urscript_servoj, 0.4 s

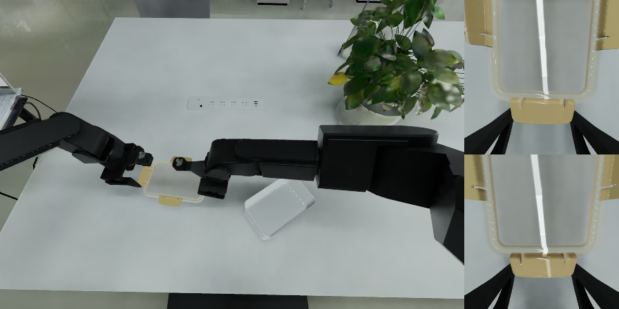R joints -48 9 93 -83 -48 3 65, 434 86 41, 3 22 -98, 99 -13 0, 62. L joints 43 -53 -72 79 16 -58 -17, 460 293 41, -3 -31 -95, -99 13 -1, 62. Torso joints 40. Base. Camera 221 27 593, 49 0 -87, 1 -100 0
servoj([-0.8313, 0.1554, 1.6198, -1.4477, -0.8393, 0.0444, 1.1288]) # right
rq_move(96) # right
servoj([0.7423, -0.9188, -1.2491, 1.3845, 0.2731, -1.0168, -0.3050]) # left
rq_move(96) # left
set_torso([0.040])
set_base([0.000, 0.000, 0.0000])

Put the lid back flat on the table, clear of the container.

servoj([-0.8178, 0.1617, 1.6216, -1.4377, -0.8321, 0.0366, 1.1268]) # right
rq_move(125) # right
servoj([0.7353, -0.9157, -1.2523, 1.3770, 0.2688, -1.0065, -0.3117]) # left
rq_move(122) # left
set_base([0.000, 0.000, 0.0003])
